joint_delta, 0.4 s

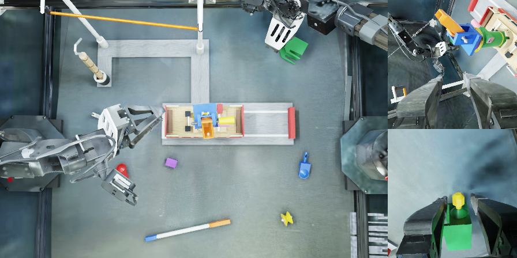R joints -51 21 12 0 56 -19, 321 -211 30, 1 1 -100, 86 -51 0, 30. L joints -3 -26 39 57 28 13, 72 82 278, 35 -82 -45, -34 34 -88, 25. Camera -3 4 857, 8 2 -100, 1 -100 -2

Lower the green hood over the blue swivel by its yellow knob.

R501505504499500502501 L500500500500500500501
